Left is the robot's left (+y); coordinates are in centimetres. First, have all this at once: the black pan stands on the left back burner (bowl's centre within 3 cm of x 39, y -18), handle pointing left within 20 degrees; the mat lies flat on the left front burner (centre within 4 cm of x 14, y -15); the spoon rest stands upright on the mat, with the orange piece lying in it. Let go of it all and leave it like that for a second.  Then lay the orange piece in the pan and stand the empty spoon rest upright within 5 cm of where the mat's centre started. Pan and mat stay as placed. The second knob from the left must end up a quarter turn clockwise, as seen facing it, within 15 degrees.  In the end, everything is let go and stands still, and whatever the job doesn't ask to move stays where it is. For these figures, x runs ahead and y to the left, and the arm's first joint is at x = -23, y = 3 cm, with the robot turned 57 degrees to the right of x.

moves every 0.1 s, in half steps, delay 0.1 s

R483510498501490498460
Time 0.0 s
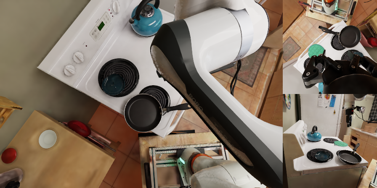C577 R537621293508598484405503468089e577551194

R468522496505482496460
R444536494508470493460
R429548495512460491460
R443546496510462490461
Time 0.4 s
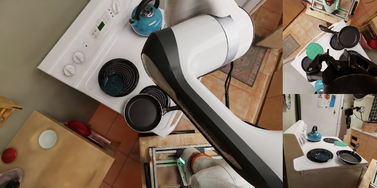C577 R532624292511598486408504461059e577551195

R443548496512460491471
R441548499514458492482
R451542503513462493492
R445546500513460493500
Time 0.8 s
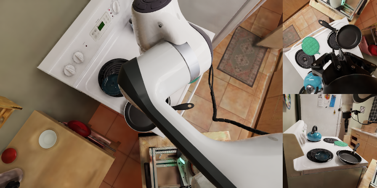C577 R521630291517598493417510446024e575552196

R441548499513458493500
R447542501513462493500
R442546498515460494500
R436548499515458494500
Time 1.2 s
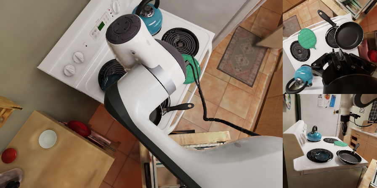C577 R512636290520598501428516432024e573552197

R445542500514462496500
R441544499514460496500
R436546499515456497500
R444542501514462496500
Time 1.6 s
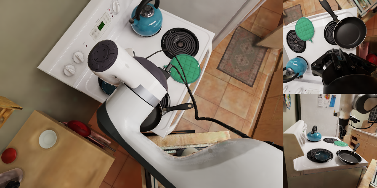C577 R502643289520597511442521422024e571552199

R439546499514460496500
R433546497514458499500
R441542499514462499500
R437544498514460499500
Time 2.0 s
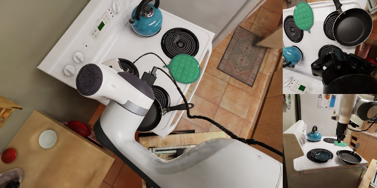C577 R492649288518596521457527414024e569552201

R433546497514456499500
R440542497513460501500
R437544495512460502500
R438542496512462502500
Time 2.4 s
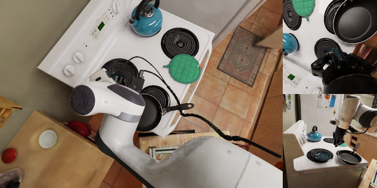C577 R482656287513594530473533409024e567553204

R440540497511464501500
R458528497509472500500
R464524499508476502500
R468520501508478502500
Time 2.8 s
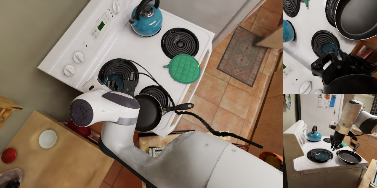C577 R474661287508593536487537408024e564554208

R471520498508480502500
R472518496506482501500
R477516496506484501500
R481512497504488500500
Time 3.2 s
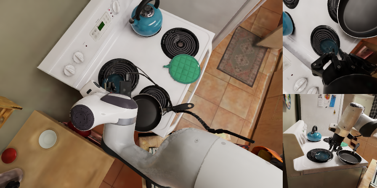C577 R470664287504592539494539408024e563555210

R483510498504490502500
R483510498504490502500
R480510498505488503500
R483510498505490503500
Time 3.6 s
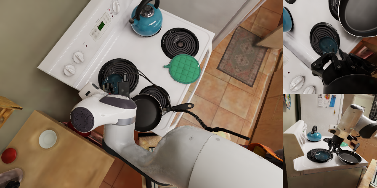C577 R467665286502591540498540409024e562555211

R488508498504492502500
R493504496504496502500
R495502497
R495500497
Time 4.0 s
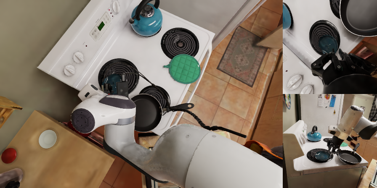C577 R466667286501591541500541409024e561555212

R496500498
hold
hold
hold
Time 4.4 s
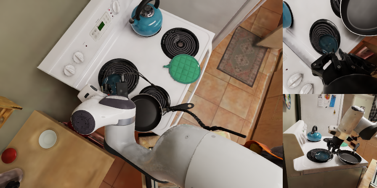C577 R465667286500591542501542409024e561555212

hold
hold
hold
hold
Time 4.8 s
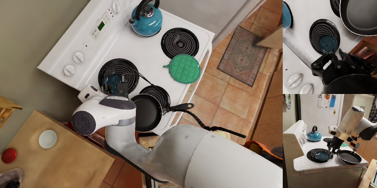C577 R465667286500591542501542409024e561556212

hold
R500518500
R500538500
R498538499
R495546504
R494546511
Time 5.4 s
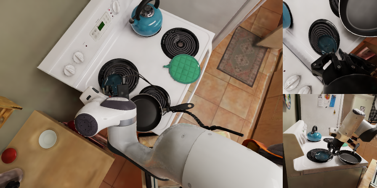C577 R466670286500590543501543410024e561556214

R493540512
R494536515
R492532514
R492528514
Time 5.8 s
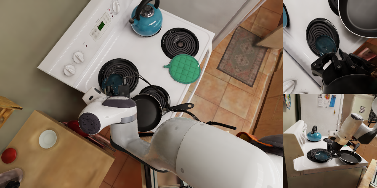C577 R466675287500590543501543410024e559557217

R492524514
R490522515
R489520517
R489522517
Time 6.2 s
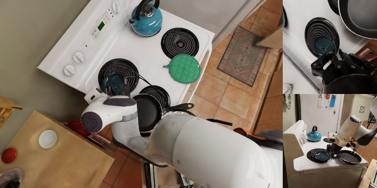C577 R467678287500590543501543410024e559558219

R487518516
R488512514
R486506513
R486504513
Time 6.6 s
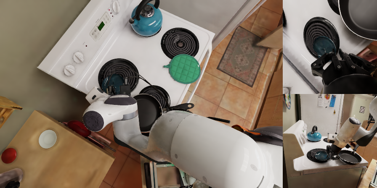C577 R467680288500590543501543410024e558559220

R486502513
R487504511
R488504509
R492504507
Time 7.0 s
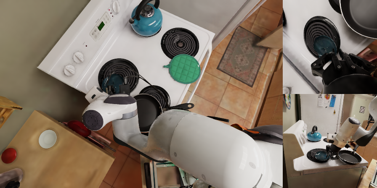C577 R466680289499590543501543410024e558559221

R495502504
hold
hold
R504498500
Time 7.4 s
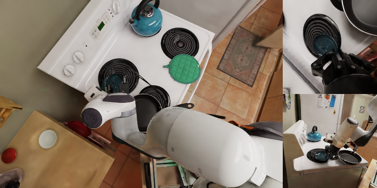C577 R465681290499591542500542409024e557560223

R505498498
R505498498
R505498498
R505498498
R507498499
R504498500
R504498500
R503496499
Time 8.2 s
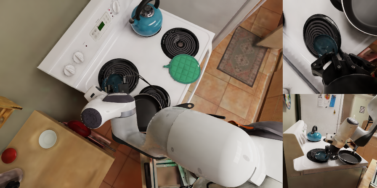C577 R465681290499591542501542409024e557560223

R503496499
R503496499500498500475
R503496499500498500475
R503496499500498500479
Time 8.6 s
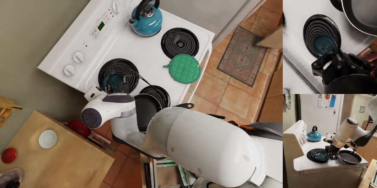C577 R465681290500591542501542409015e557560223

R503498499500498500490
R503498499500498500493
R503498499500498500493
R503498499500498500493
hold
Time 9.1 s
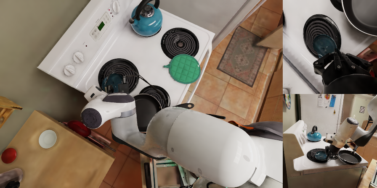C577 R465681290500591542501542409006e557560222

hold
hold
hold
hold
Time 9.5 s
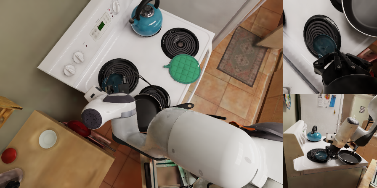C577 R465681289500591542502542409006e557559222

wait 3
R499480502
R499458502
R517450523
R536450543
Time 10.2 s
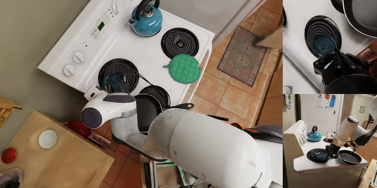C577 R466678290499591542502542409006e558559221

R546460553
R556480560
R558494561
R558502564
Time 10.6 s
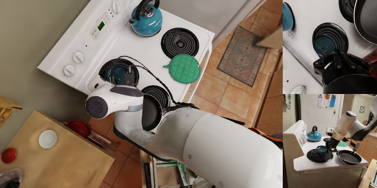C577 R473672299500590543502543410006e561557218

R541504545
R538504546
R539502549
R546502557
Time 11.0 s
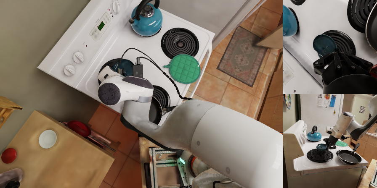C577 R481672308500590543502543410006e564557219

R537502545
R539504549
R540506552
R546506562
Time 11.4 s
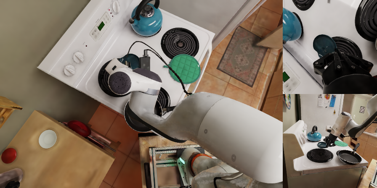C577 R489671317500590543502543410006e565557221

R532508550
R533508552
R532510559
R532512563
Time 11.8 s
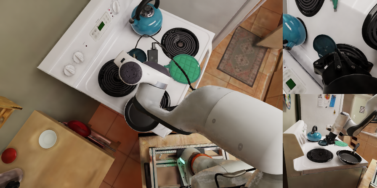C577 R497671325501590543502543410006e567557222

R537512573
R537514578
R519516561
R512526557
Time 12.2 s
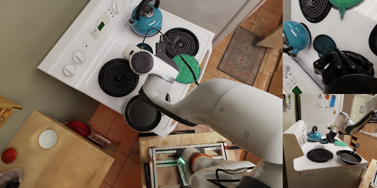C577 R506670334501590544502544410006e569557224

R506532551
R502534547
R495542538
R488546530
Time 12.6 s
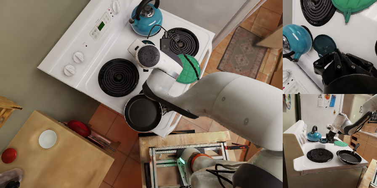C577 R511672339501590543502543410006e569559227

R483546523
R482542520
R480532519
R480530519
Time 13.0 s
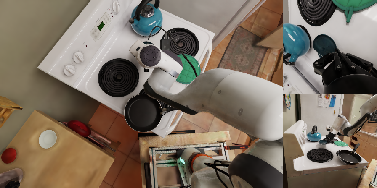C577 R511677340500591542502542409006e569560231

R480530519
R481532517
R481534517
R480530516
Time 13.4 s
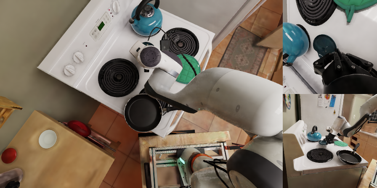C577 R511679340500591542504542409006e569561232

R480526516
R478520515
R478518515
R478516515
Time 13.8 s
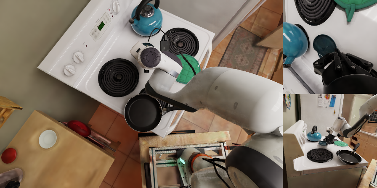C577 R512680340500591542504542409006e569561233

R481516514
R483516514
R488512509
R494506506
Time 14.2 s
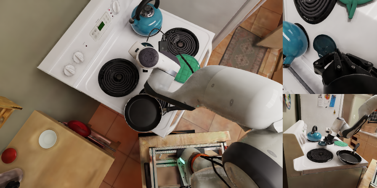C577 R509682341499591542502542409006e568562235

hold
hold
R503496499
R502496496
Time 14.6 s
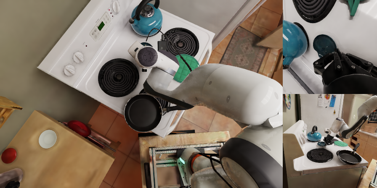C577 R509683343499591542501542409006e568563236

R502496496
R502496496
R502496496
R502496496
R502496496
R502496496
R503494495500500500514
R503492495500500500513
R502472483500500500513
R505456471
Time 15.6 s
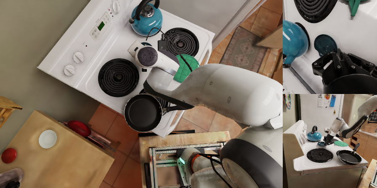C577 R508681343499590543501543410018e568563235

R510426453492500498528
R517402436486498497528
R533396411478494495528
R546400391474492493520
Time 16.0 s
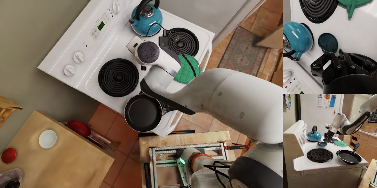C577 R507669340497591542500542409032e569559227

R553438379476490494510
R555470375479490493500
R554498377479490493500
R553512379479492493500
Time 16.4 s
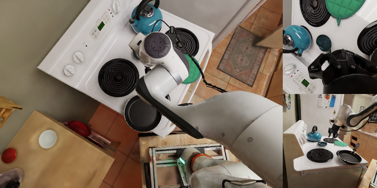C577 R512656327497594534502534406047e571553210

R548514380480492496500
R542512382480492496500
R542508382481490497500
R542506382481490497500
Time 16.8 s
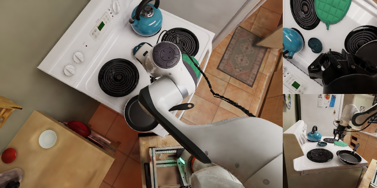C577 R518657312499596526504526404047e574552198

R541504383480490498500
R541504383482490499500
R541504383482490499500
R540504385482490499500
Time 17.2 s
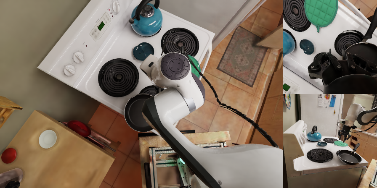C577 R524657298499598520507520402047e577552186

R539506384482490499500
R537506388482490499500
R533506395484492500500
R525506418486492501500
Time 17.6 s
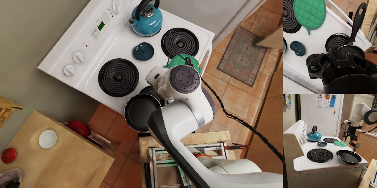C577 R529657284500599513509513401047e582554175

R521508429487492502500
R516512438487492502500
R514514441487492502500
R511514447487492502500
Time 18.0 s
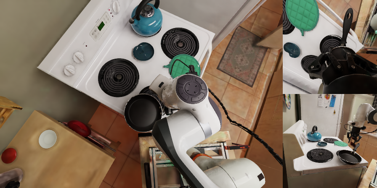C577 R532657276501600510509510401047e586556168

R508512452490492501500
R505508462490492501500
R503510465490492501500
R503510465490492501500
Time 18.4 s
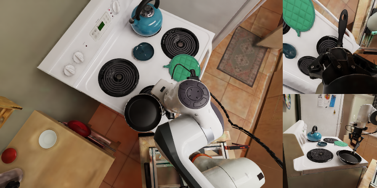C577 R534658272501600508510508401047e588558165

R503514465489492503500
R503514465489494503500
R503510470492494502500
R500508475492494502500
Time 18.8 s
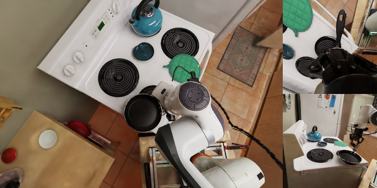C577 R535660269501600506510506401047e588558164

R498504478494494503500
R497504480492494502500
R497504480492494502500
R496504482492494502500
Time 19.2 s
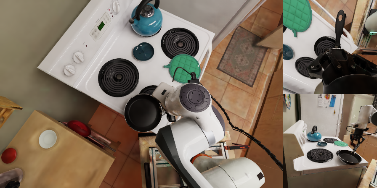C577 R535660268501600506511506401047e589559163

R497502485495494502500
R499502490
R498500495
hold
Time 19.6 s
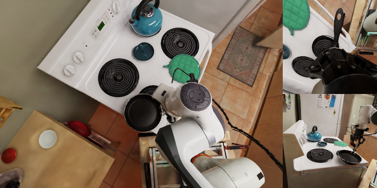C577 R535660267500600503513503401047e589559163

hold
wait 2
R500522500
R500540500
R499544502
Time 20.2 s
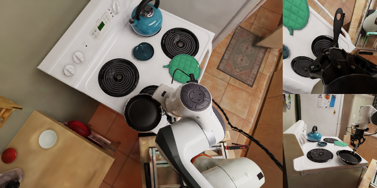C577 R535661266500600502513502401047e589559163

R495548509
R491546511
R491542513
R490538515
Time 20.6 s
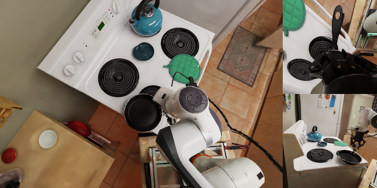C577 R536667265500600502513502401047e588558164

R488534514
R488524514
R488524514
R488524514
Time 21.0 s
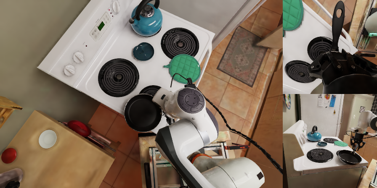C577 R536670265501600502513502401047e588557166

R488528514
R489524512
R489520512
R489514512
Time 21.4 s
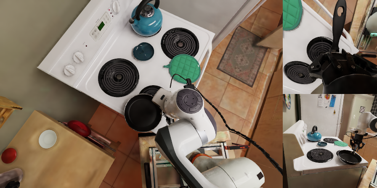C577 R536672265501600502513502401047e587557168

R489510512503502504460
R489510512504502502460
R489510512504500502460
R492510510502500501467
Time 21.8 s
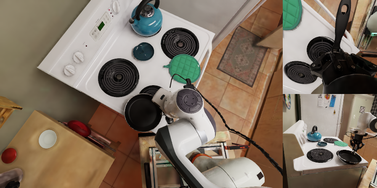C577 R535673265500600502513502401028e587556168

R494506506500500500477
R498504504500500500483
R498504504500500500483
R499504502500500500483
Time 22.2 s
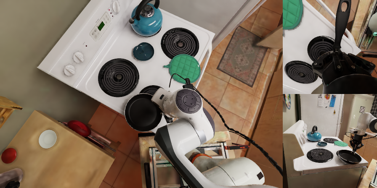C577 R535674266499600503513503401017e586556169

hold
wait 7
R500480500
R500458500
R496420498498506499490
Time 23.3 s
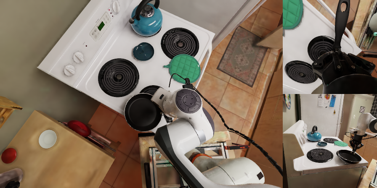C577 R535674267499600503513503401017e586556169

R494382499498512499490
R488390498500530500485
R486416497500544500495
R484450491501552498500
